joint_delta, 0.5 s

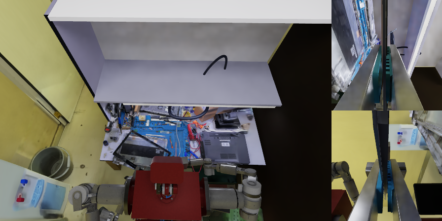R joints 131 -66 -7 84 1 35 -53, 209 41 135, -13 99 -1, 0 -1 -100, 4. L joints -13 -103 104 -123 -139 43 76, 187 189 134, 95 -31 0, 0 0 100, 4. Camera -91 -9 1328, 51 3 -86, 3 -100 -1

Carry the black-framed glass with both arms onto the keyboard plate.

R445507546523507451452496 L451532513498478454511496
